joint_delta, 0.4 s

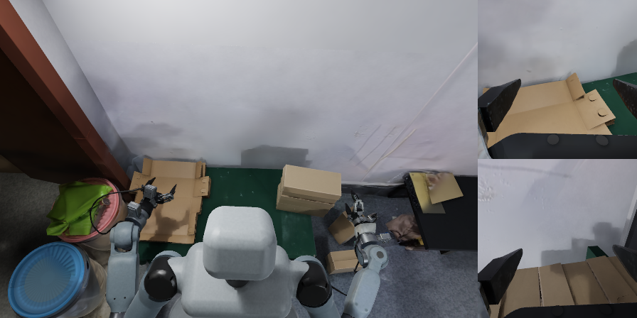R joints -96 64 75 106 130 -37 13, 415 -509 427, 97 11 -21, -20 -6 -98, 101. L joints 101 -62 -72 -134 -39 33 26, 417 325 516, 92 -28 -29, -29 -96 1, 101. Camera -143 9 1606, 53 0 -85, 3 -100 2

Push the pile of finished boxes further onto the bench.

R529510475490553498548500
